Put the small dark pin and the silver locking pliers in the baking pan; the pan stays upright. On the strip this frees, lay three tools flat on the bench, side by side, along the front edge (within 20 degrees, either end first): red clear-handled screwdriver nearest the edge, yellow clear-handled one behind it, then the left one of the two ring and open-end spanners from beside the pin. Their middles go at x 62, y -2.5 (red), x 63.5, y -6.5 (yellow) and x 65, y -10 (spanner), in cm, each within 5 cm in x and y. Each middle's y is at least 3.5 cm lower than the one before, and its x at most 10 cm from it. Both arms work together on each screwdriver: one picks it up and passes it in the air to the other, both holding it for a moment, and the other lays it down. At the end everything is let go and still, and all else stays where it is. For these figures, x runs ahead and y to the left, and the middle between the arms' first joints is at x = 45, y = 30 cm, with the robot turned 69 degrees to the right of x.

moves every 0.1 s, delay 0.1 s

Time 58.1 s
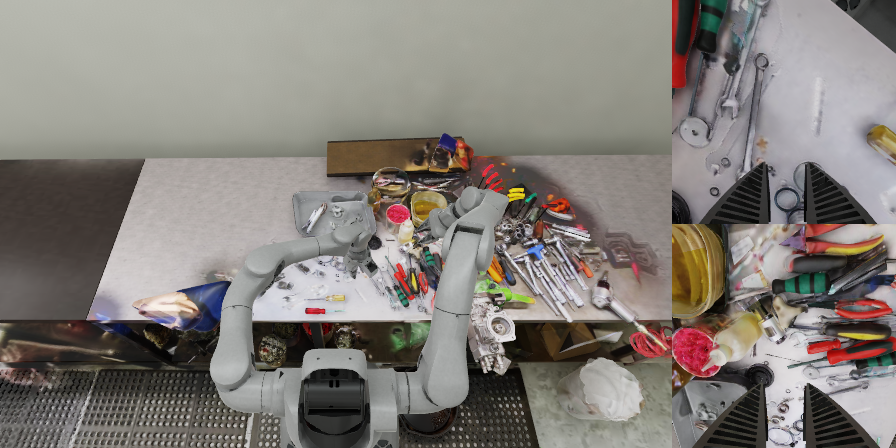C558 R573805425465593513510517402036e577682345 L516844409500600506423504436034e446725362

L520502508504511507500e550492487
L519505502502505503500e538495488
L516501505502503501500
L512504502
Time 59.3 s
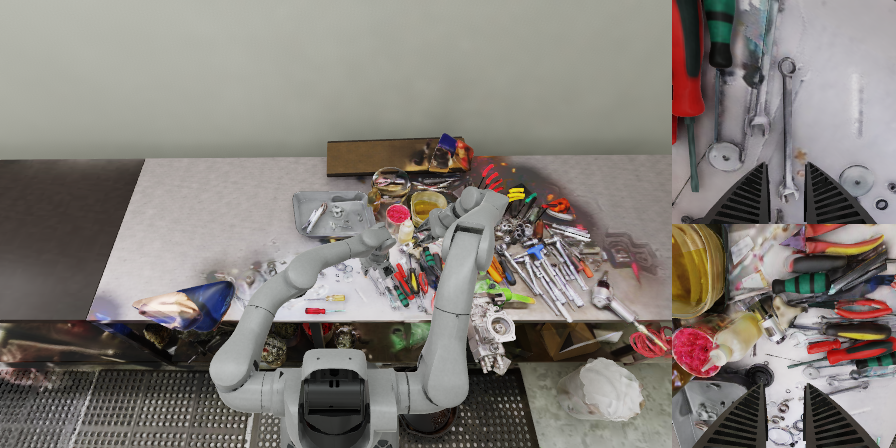C558 R573805425465593513510517402036e577682345 L528848413492599513415500448034e472725354

hold
hold
hold
hold
hold
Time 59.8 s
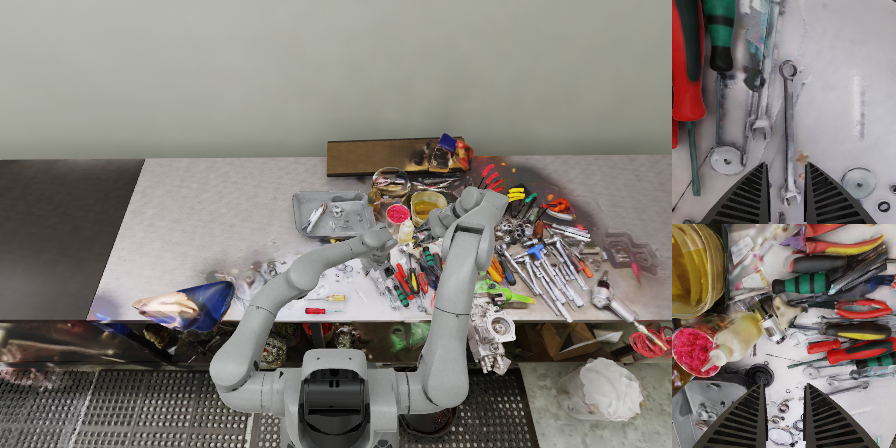C558 R573805425465593513510517402036e577682345 L528848413491599513414499448034e473726353

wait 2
L499505501500499500500
L498510501
L499512499
L500510498500499500500
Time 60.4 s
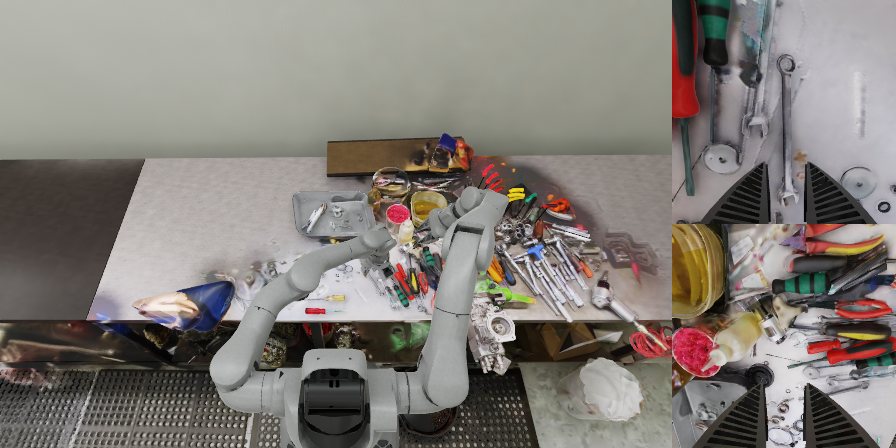C558 R573805425465593513510517402036e577682345 L527850413491599513415499448034e474727352

L500508499
L501506500
L501505500
L501506499
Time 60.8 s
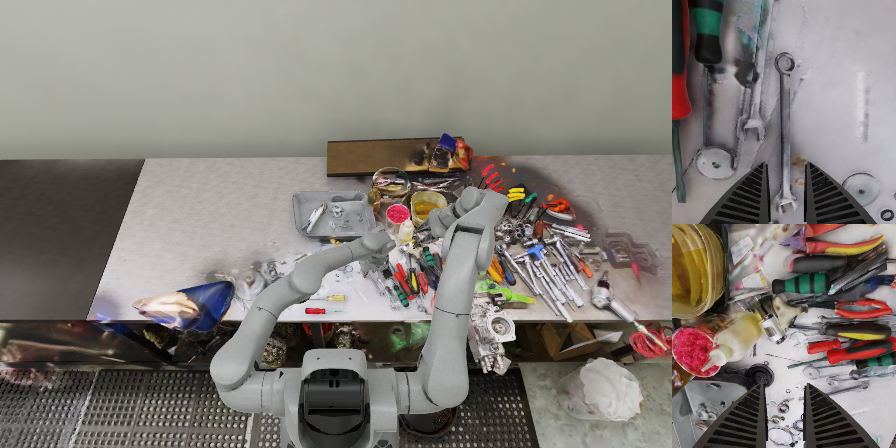C558 R573805425465593513510517402036e577682345 L527853413490599513415499447034e475729352

L501506499
L502506499
L502504499
L502502499
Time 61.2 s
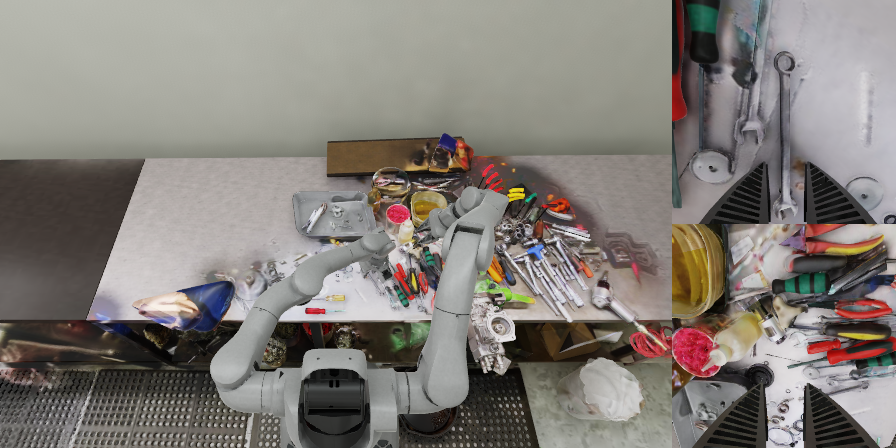C558 R573805425465593513510517402036e577682345 L527855413490599513415499447034e476730351

hold
hold
L501501500500499499466
L501501500500499499466
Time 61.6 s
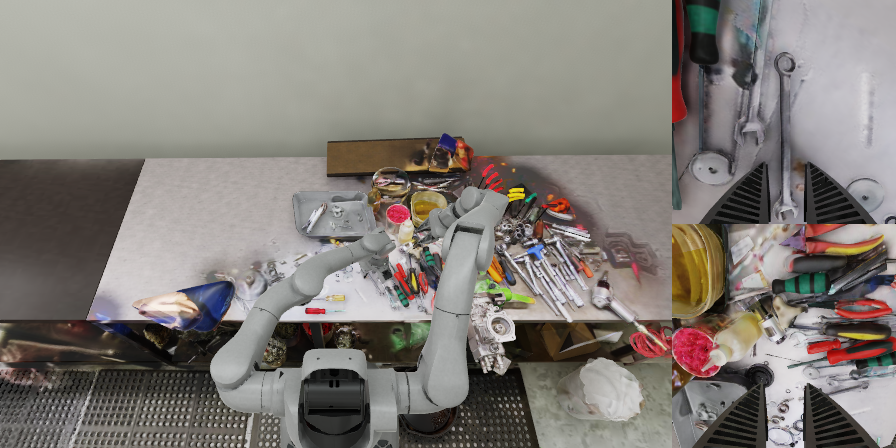C558 R573805425465593513510517402036e577682345 L527855413490599513415499447028e476731351

L500501500500499500479
L500501500499499500479
L500501500499500500479
L502501498
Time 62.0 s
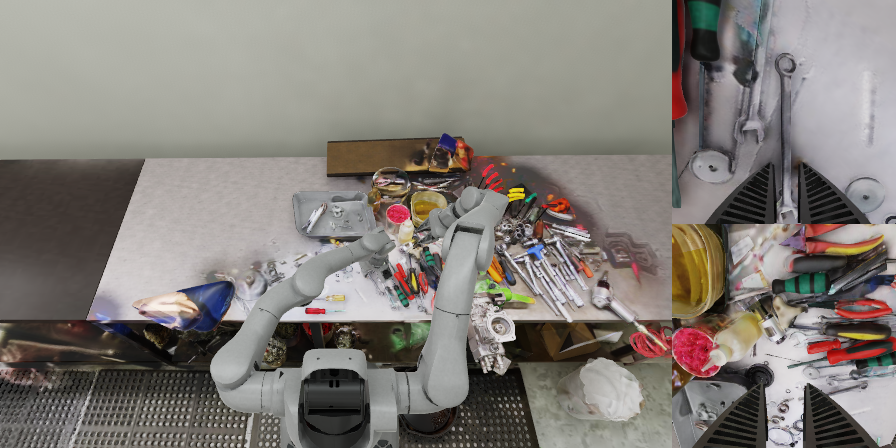C558 R573805425465593513510517402036e577682345 L527855414490599513415499447021e476731350

L502500498
L502501498e497499502
L502501498
L498502499
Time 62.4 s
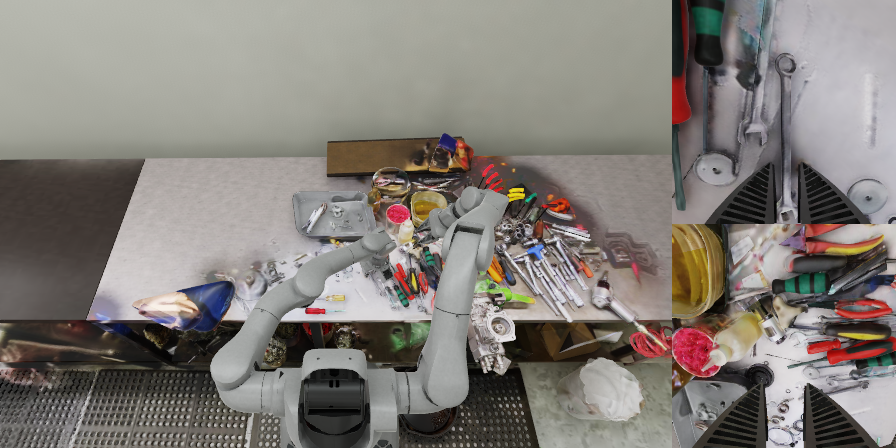C558 R573805425465593513510517402036e577682345 L528855413491599513415499447021e476731351

L498501500
L498500500
L496480492500499500490e475479517
L495460484500498500490
L483461491501491500490e462462520
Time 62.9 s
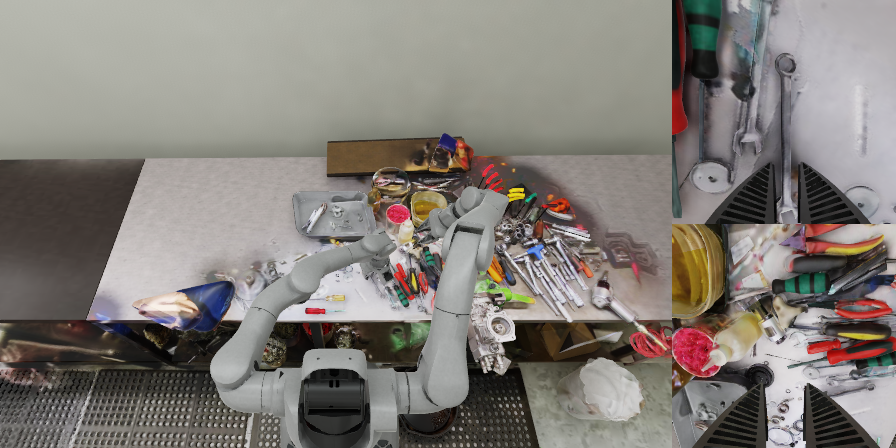C558 R573805425465593513510517402036e577682345 L527852409491599511415498447021e472728353

L472476499502484500490
L467489501502481500490
L466494500502480500490
L467496500501480500490e480486505
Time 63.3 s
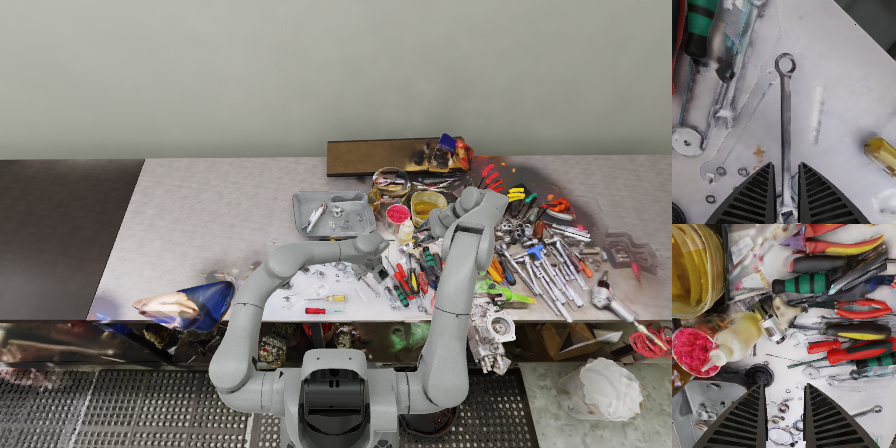C558 R573805425465593513510517402036e577682345 L516845405488599510429498430021e459718359

L467496499501480499490e482486504
L467494503502480500490
L465496501502480500490
L467497500502480500490
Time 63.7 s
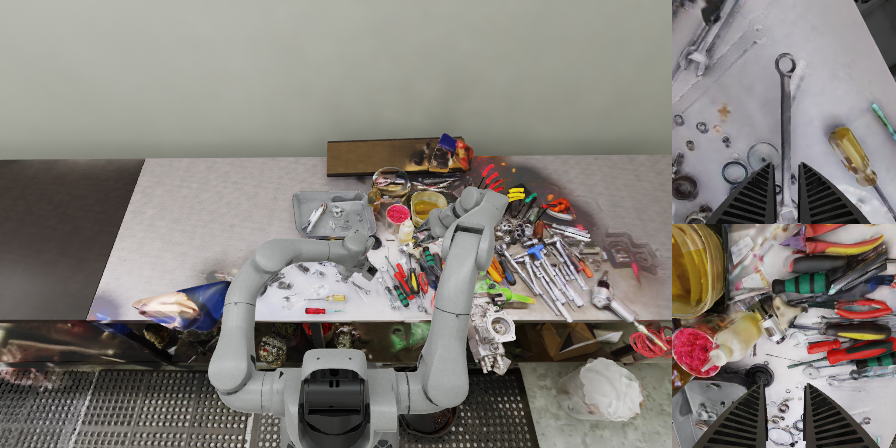C558 R573805425465593513510517402036e577682345 L500845403485599506454498411021e449715362

L467497498501479500490
L468498498501479499490
L467499498501480499490
L467500497500480500490e476502501
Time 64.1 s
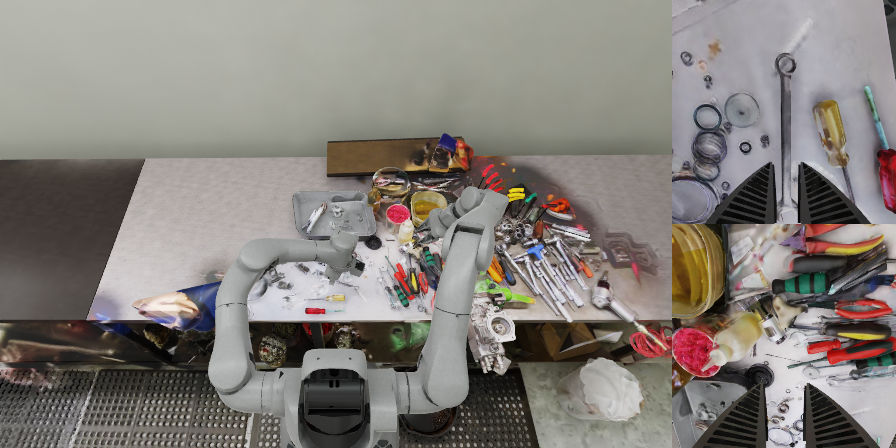C558 R573805425465593513510517402036e577682345 L487845402484599502478499402021e441715363

L471501497500482500490e480502500
L484499502501489499490
L490506502501493499490
L493511502501494499490
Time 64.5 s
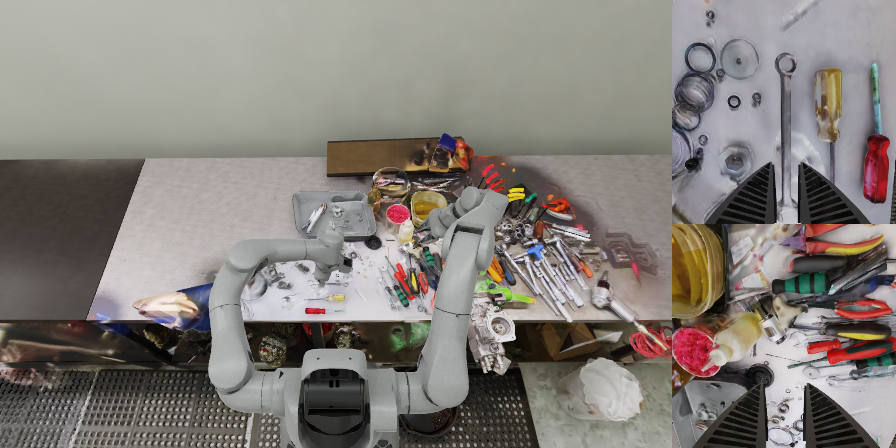C558 R573805425465593513510517402036e577682345 L476846400484599499500499400021e433717363

L494510500500495500490
L498509502e503502500
L501508504e505500500
L504505506
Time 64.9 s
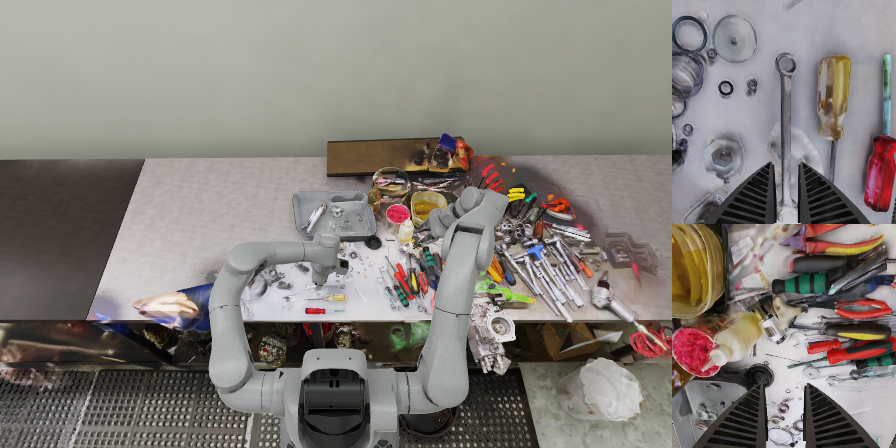C558 R573805425465593513510517402036e577682345 L474851399483599497504498400021e433720363

L504504506
L503505504
L503505504
L503504504e505497500
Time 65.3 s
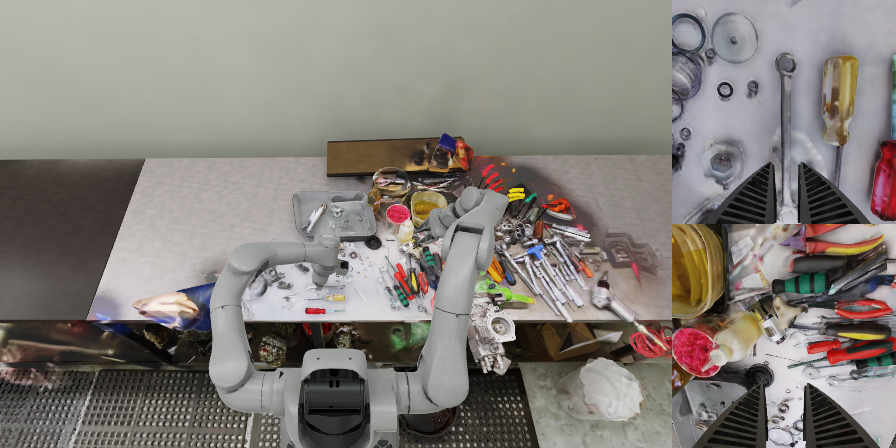C558 R573805425465593513510517402036e577682345 L474853399484599497504498400021e434721363

L503504504e505495500
L505500508
L505499508
L505499508502501499490
